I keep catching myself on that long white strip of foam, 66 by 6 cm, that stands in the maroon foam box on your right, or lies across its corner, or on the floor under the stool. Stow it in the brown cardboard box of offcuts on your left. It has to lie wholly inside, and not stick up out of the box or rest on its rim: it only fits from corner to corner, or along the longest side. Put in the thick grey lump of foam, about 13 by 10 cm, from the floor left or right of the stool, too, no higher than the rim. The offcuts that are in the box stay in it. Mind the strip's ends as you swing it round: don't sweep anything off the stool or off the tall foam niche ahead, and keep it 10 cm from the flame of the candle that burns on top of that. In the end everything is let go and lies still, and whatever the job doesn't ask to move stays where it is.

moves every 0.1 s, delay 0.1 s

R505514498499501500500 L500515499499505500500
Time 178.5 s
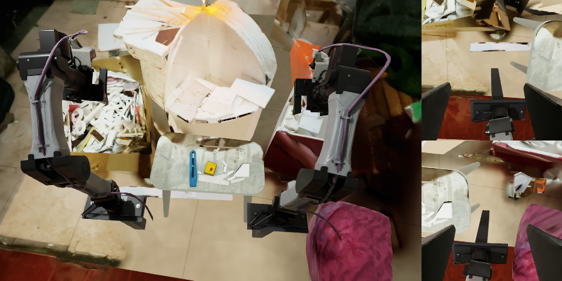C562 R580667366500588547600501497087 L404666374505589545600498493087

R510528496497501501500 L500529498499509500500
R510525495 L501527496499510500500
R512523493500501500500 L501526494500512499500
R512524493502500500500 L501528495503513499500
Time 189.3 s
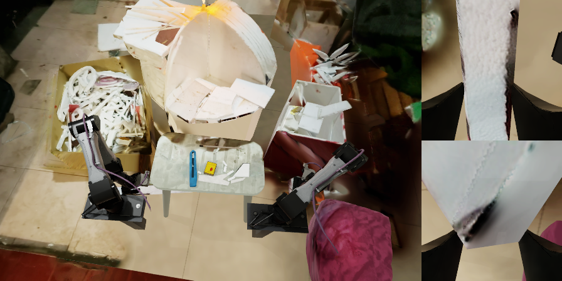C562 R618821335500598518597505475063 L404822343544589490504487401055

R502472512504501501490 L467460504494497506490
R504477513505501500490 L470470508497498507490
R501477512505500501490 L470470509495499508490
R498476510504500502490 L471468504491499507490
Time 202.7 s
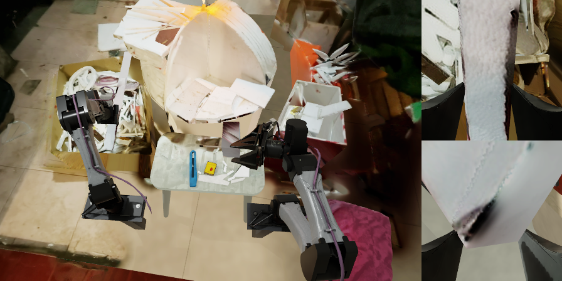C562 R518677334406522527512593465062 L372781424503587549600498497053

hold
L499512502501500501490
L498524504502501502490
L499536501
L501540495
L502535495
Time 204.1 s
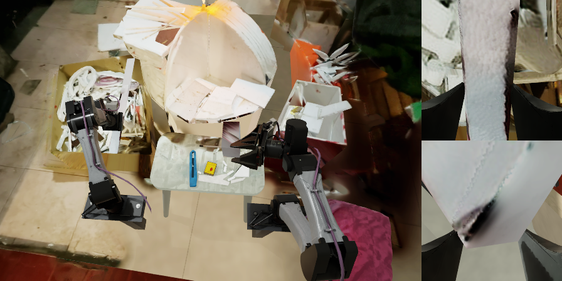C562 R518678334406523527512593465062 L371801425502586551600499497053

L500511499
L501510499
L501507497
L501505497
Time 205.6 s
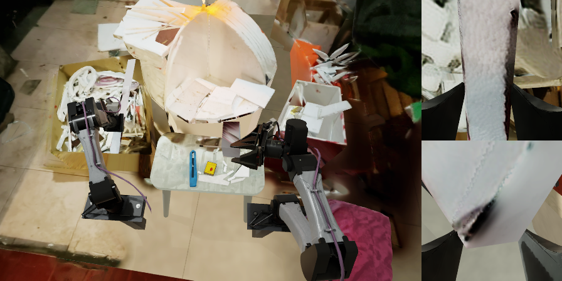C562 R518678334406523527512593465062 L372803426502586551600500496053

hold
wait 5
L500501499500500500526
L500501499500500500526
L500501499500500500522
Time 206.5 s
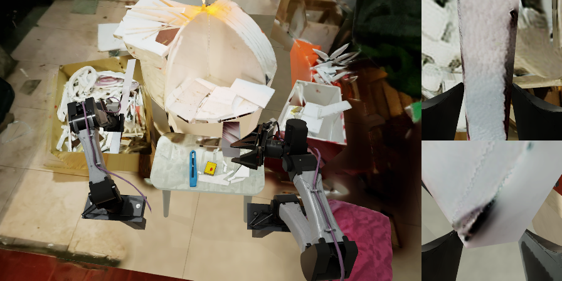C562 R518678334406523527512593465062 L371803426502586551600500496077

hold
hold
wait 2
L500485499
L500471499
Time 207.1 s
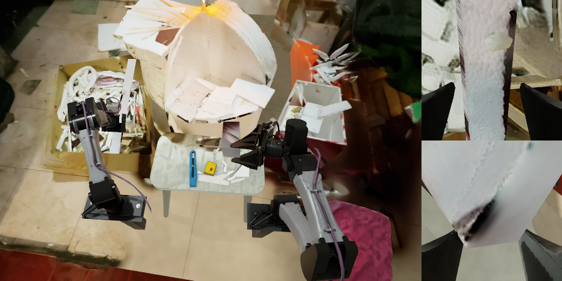C562 R518678334406523527512593465062 L372804424502586551600500496078

L499447503
L494419516505500502500
L490423527509500503500
L499424521508499500500
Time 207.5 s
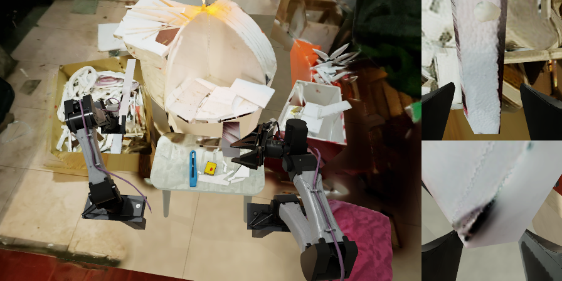C562 R518678334406523527512593465062 L373792422503588548600499496078

L511431502503499496500
L527433488501498490500
L535428490504497487500
L542429488504496483500
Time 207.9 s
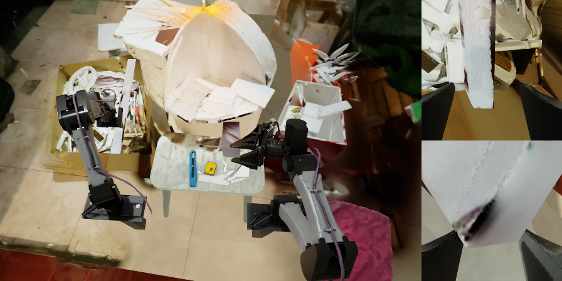C562 R518678334406523527512593465062 L378776417507589545600493497078

L547433484503496481500
L550439480502495479500
L552442478502495478500
L553444476501495477500
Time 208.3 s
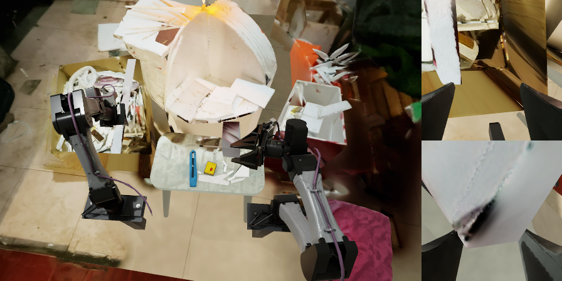C562 R518678334406523527512593465062 L393761408521587544597477501078

L554444475501495477500
L555444474500495476500
L555445473500495476500
L555446472500495476500
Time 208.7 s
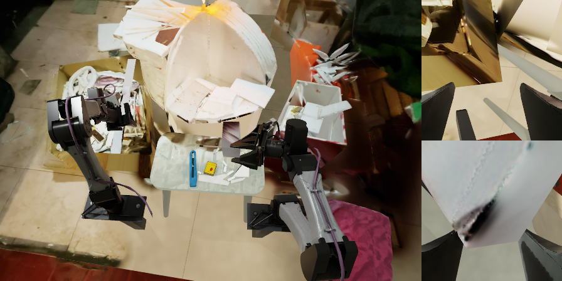C562 R518678334406523527512593465062 L409748397536583543591458505078

L555447469499495475500
L556447468497495475500
L555447467497496474500
L555447466496496474500
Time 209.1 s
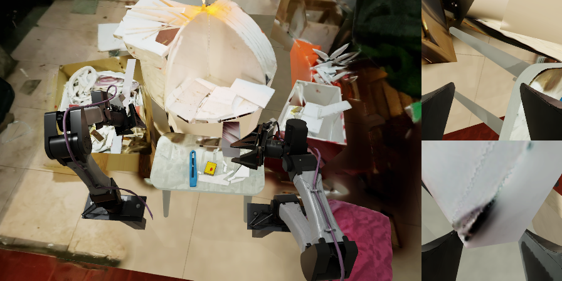C562 R518678334406523527512593465062 L423737388549576542581443509078

L554448464495496474500
L548453467495497476500
L542458470495497478500
L537462474495497479500
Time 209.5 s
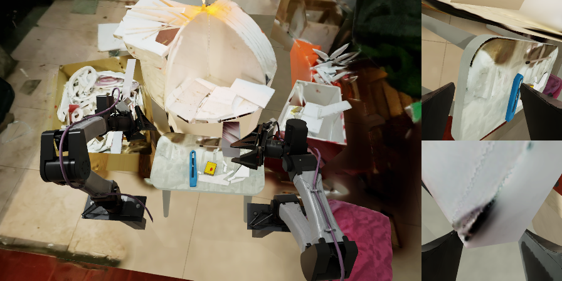C562 R518678334406523527512593465062 L440724376564565541566426513078

L526470482496498484500
L526470481496498484500
L528469478496499484500
L533466472495499482500
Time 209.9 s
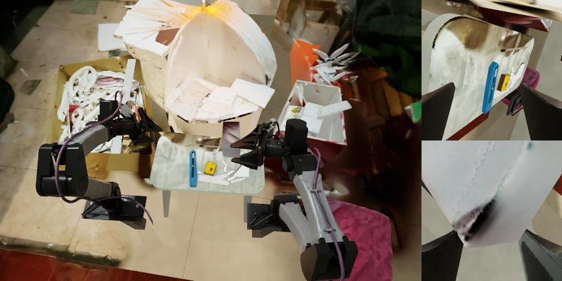C562 R518678334406523527512593465062 L449718370572557541555418517078

L524471480496499485500
L523473478494499485500
L525472476494500484500
L530468470494500483500
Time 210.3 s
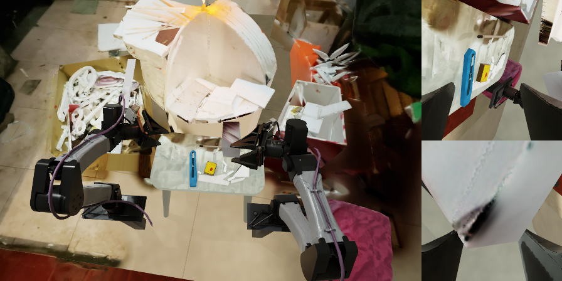C562 R518678334406523527512593465062 L456713364577549540546413518078

L521473478494500486500
L520475478492499486500
L522475476492499485500
L526471470492500483500
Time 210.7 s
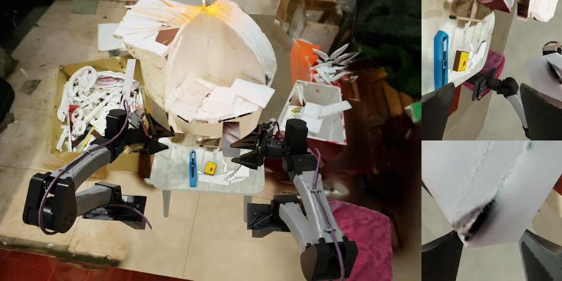C562 R518678334406523527512593465062 L464706357584539537534408519078

L517477480492498487500
L516478482490497488500
L519477480491497487500
L523472474492498484500
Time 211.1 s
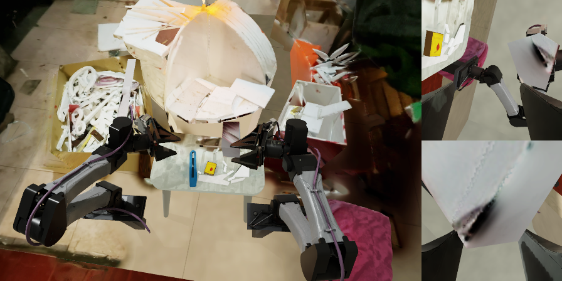C562 R518678334406523527512593465062 L473699347590528533521405522078

L515479484492497488500
L514481486491496488500
L518479484492496487500
L522474477492497485500
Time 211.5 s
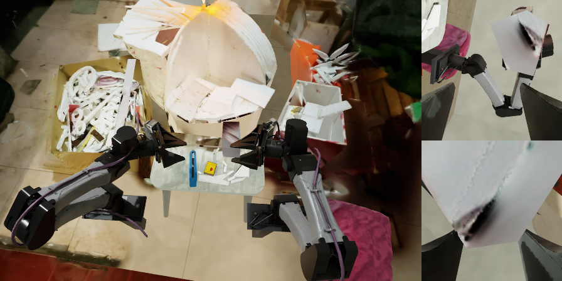C562 R518678334406523527512593465062 L481693339594516530509404526078

L514480487492496489500
L515481492492494489500
L519479491493495488500
L522480488493496488500
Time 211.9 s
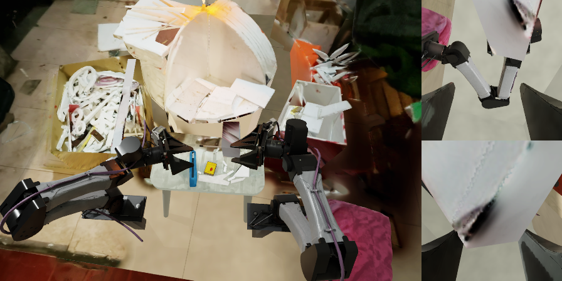C562 R518678334406523527512593465062 L488686331596504527496404528078

L517487493492495492500
L515489501493495495500
L514486507496495495500
L514483508498496495500
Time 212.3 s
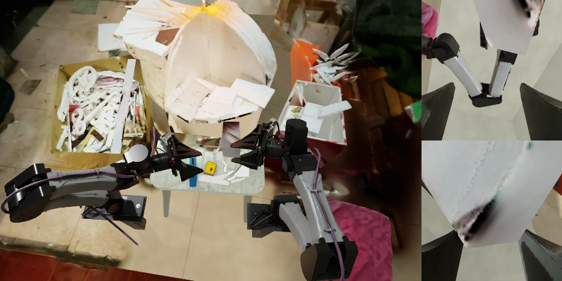C562 R518678334406523527512593465062 L494687328596504528494406534078

L513477506499497495500
L511475505500498494500
L510476505500499494500
L510479504500499495500
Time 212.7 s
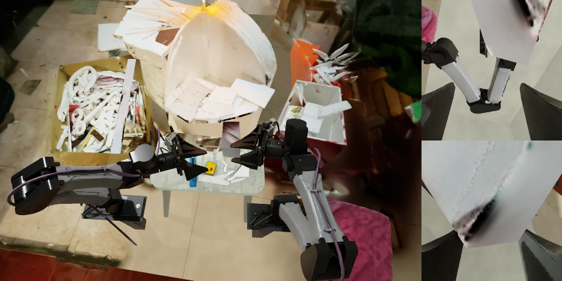C562 R518678334406523527512593465062 L498687329595504530493407535078

L510478503500500495500
L510476502501500494500
L507477502501500494500
L504479502500500495500
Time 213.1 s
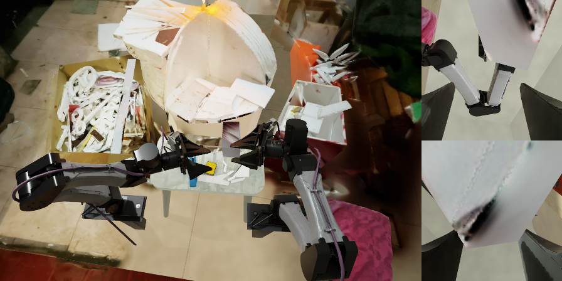C562 R518678334406523527512593465062 L501686330596504529493407535078

L502479502500499495500
L502479502500499495500
L502480502500499495500
L502480502500500495500
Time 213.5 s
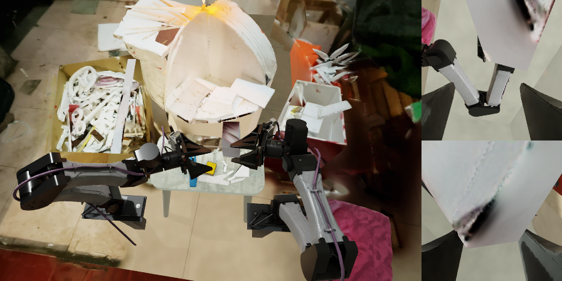C562 R518678334406523527512593465062 L501685330595503530492407535078

L501483501500500496500
L500489500
L499494500
L499497500
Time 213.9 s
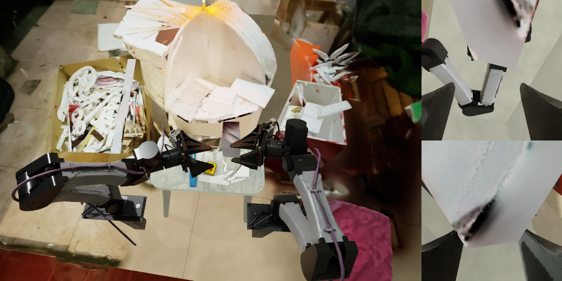C562 R518678334406523527512593465062 L502681330595500530489407535078

hold
hold
hold
hold
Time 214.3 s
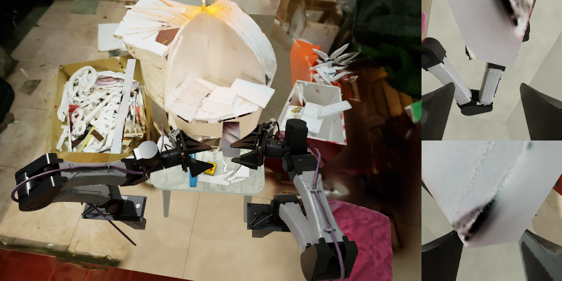C562 R518678334406523527512593465062 L502681330595500530489407535078

L511499504499501499510
L519497508499502498510
L522499509498503499506
L519503507498503500500
L516502504
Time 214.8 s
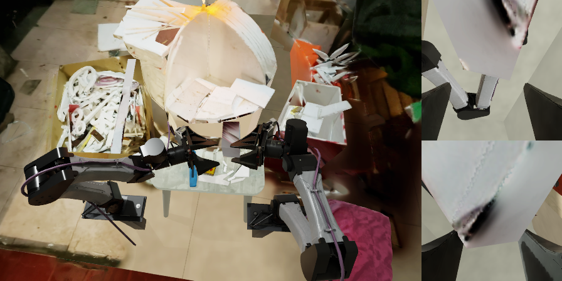C562 R518678334406523527512593465062 L508679333596498529488408537087

L514502504
L512502503
L510502503
L510503503
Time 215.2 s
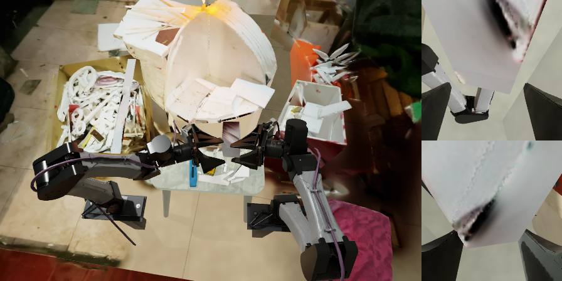C562 R518678334406523527512593465062 L511679334596498528487408537087

L510503503
L510503503
L507503502
L504504501
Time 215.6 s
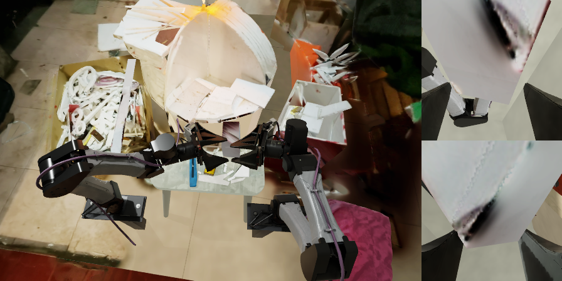C562 R518678334406523527512593465062 L514679335596498528487408537087

L502505500
L502505500
L502505500
L502505500
L502504500
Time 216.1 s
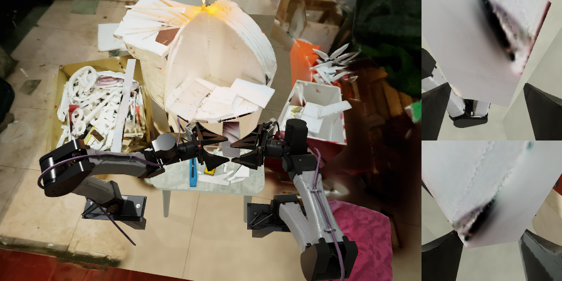C562 R518678334406523527512593465062 L515679336596498528488408537087

L501502500
hold
hold
hold
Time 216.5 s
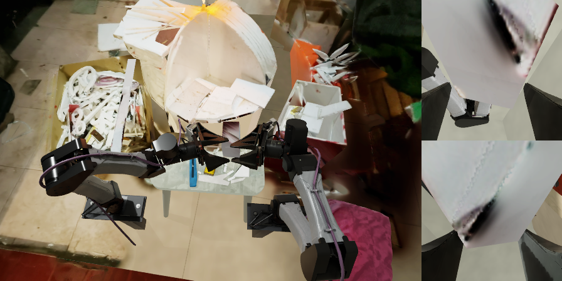C562 R518678334406523527512593465062 L515680335596499527488408537087

hold
hold
L500500500500500500460
L500500500500500500460
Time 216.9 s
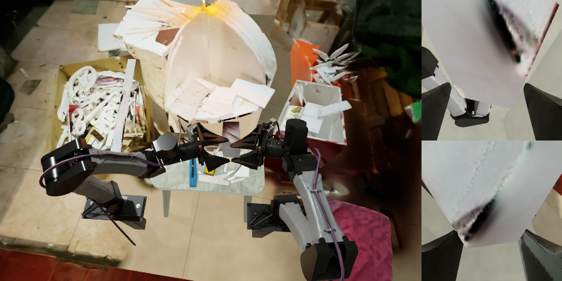C562 R518678334406523527512593465062 L515680335596499527488408537070

L500500500500500500460
L500501500500500500460
L500500500500500500460
L500500500500500500460
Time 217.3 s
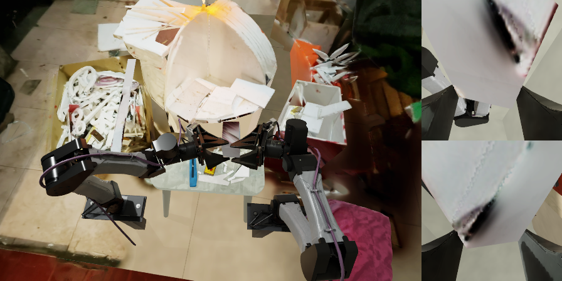C562 R518678334406523527512593465062 L515680335596499527488408537066

hold
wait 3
R500500501500500500526
R500500500500500500526
R500500500500500500522
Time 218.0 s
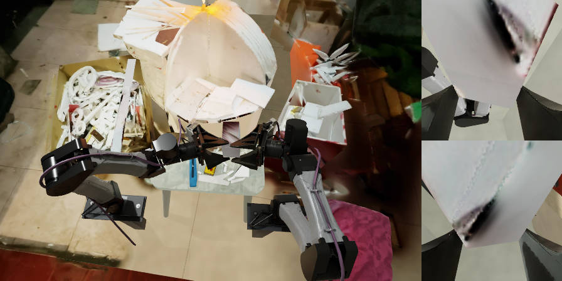C562 R518678334406523527512593465075 L515680335596499527488408538066

hold
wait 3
R506499499
R513498497
R520496495
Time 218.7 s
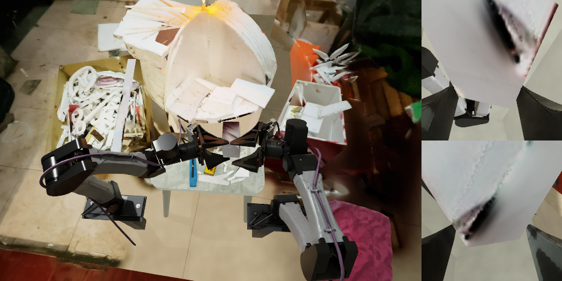C562 R519678333407524526512591461086 L515680335596499527488408538066

R523493494505498501500
R524490496511497499500 L489502500500499504490
R525489499517497496500 L478505501500499508490
R520493504523496492500 L465506500501498510490
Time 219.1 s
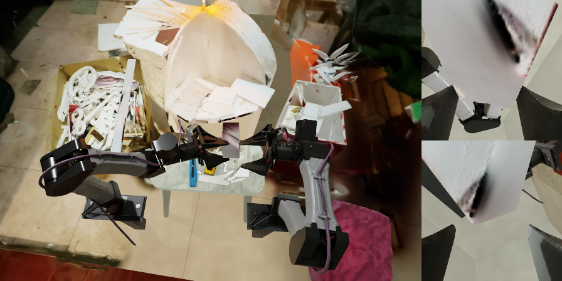C562 R527675331407527525511584447087 L513681335596504527493409540066

R515498508526496489500 L456508502503498511490
R511500508521497488500 L454516501503498514490
R509502505511499491500 L466514500504499511490
R509504505505500491500 L467515498504500511490
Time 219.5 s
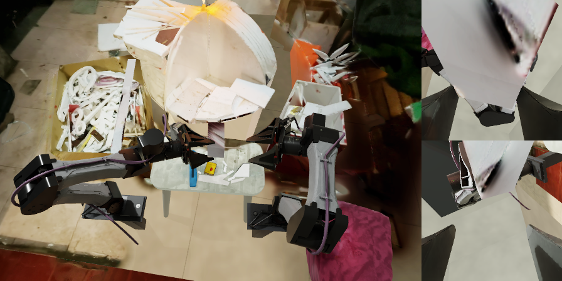C562 R531673335409530528521592467087 L500681336594515530502408540066

R510504506503500491500 L463521499503499513490
R511503508503501490500 L456522500503499515490
R509504506502501492500 L467515499504500510490
R509504505501501492500 L469516499504500510490
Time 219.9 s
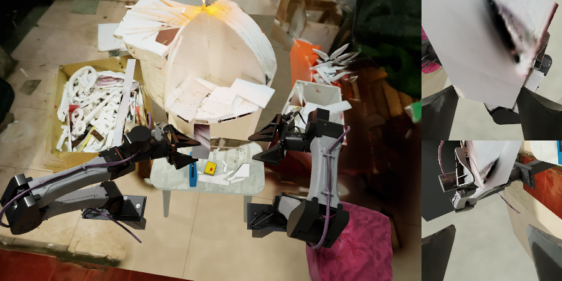C562 R533673337411536529528591471087 L489685337590527533513410541066

R510504506500501491500 L466521500503500513490
R511503507501501490500 L459521502503499515490
R509504505500501492500 L471511501505501510490
R510504505500501492500 L473506503507501509490
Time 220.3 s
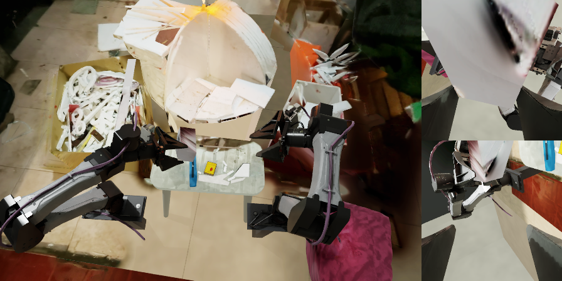C562 R536673339415544530537589474087 L475693338583543535526414544066

R511504505500501491500 L469507506506501510490
R513503507501500490500 L462513509505500513490
R510503504500500492500 L474508505506502509490
R511504505500501492500 L476507506507504509490
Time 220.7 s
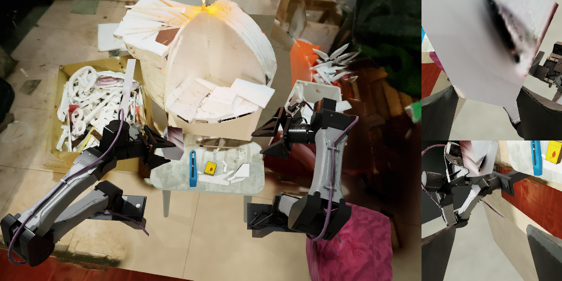C562 R538673341419550531544587476087 L466696341577551539533417545066

R511504504500501492500 L472510509506503511490
R513503506501501491500 L465515514505501513490
R510504504500501493500 L475512509506503510490
R511504504500501493500 L476512510506504510490
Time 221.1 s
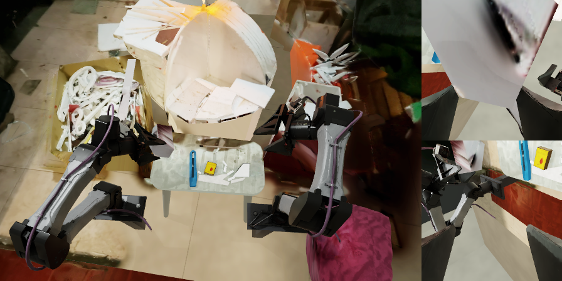C562 R541673343423556532552583479087 L454700345568560542541421545066

R511504504499501492500 L473513512505504511490
R513503505500500491500 L467517516503502512490
R511503503499500493500 L475514511504504510490
R511504503499500493500 L476514511504504510490
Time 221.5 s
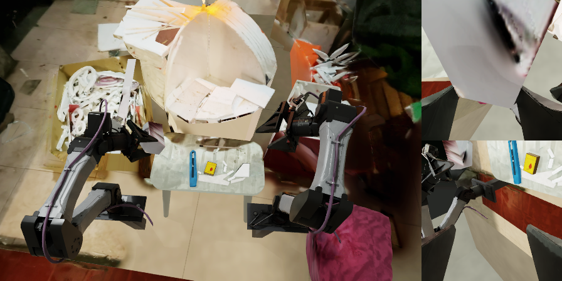C562 R543672345427560533557580481087 L446704350561566543548425546066

R511504504500501492500 L474516513504504510490
R513503504500501492500 L469520517503502511490
R511503503500501493500 L476517511502503509490
R511504503499501493500 L475517512502503510490
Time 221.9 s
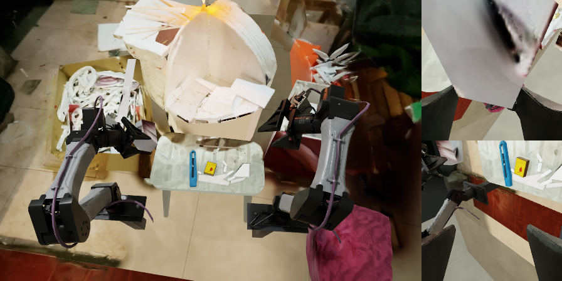C562 R546672346432565533563576482087 L438710355555571543554430547066

R511504503499501493500 L471517517503502511490
R512503504500501492500 L465522520503501513490
R510503503499500494500 L473518514502501511490
R511503503499500493500 L472518513501501511490
